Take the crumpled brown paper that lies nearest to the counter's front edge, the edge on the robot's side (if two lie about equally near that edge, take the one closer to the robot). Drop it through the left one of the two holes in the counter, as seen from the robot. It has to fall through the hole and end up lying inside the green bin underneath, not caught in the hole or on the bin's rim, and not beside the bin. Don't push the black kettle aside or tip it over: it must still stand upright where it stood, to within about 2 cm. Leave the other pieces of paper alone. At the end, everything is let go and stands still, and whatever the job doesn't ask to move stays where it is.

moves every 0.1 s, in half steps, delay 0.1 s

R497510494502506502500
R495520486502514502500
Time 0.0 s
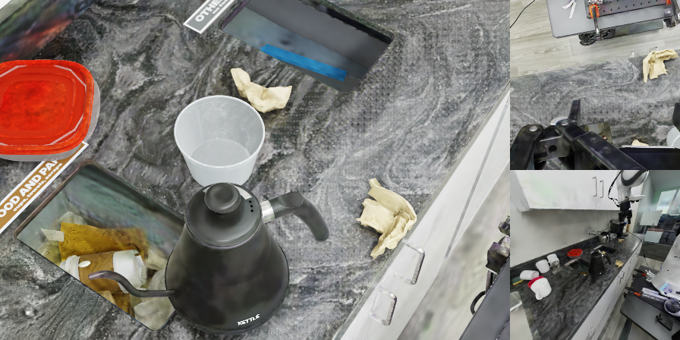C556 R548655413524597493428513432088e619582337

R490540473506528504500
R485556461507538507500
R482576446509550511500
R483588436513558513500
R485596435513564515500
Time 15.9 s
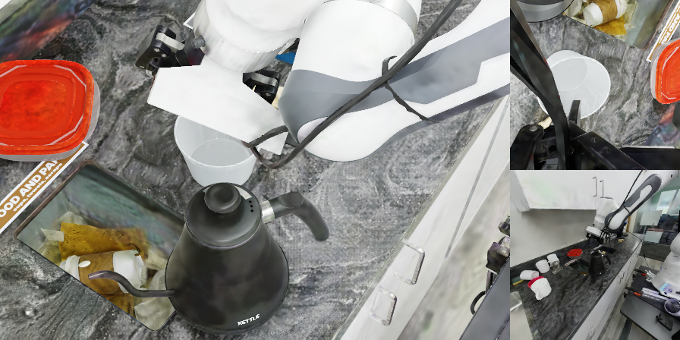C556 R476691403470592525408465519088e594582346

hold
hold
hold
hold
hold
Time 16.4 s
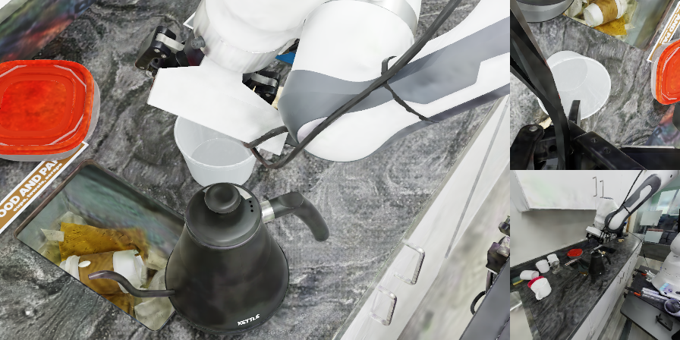C556 R476691403470592524408465519088e594582347

hold
hold
hold
hold
hold
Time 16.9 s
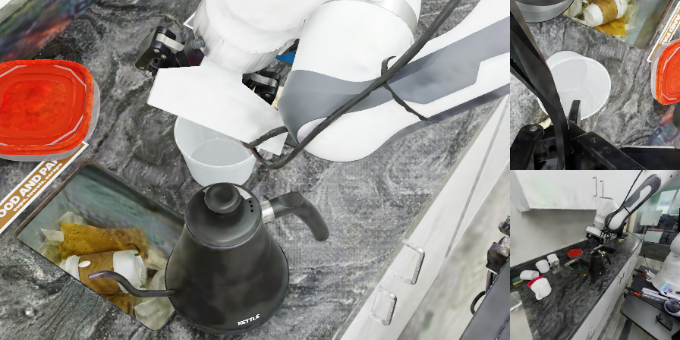C556 R476691403470592524408465519088e594582347

done
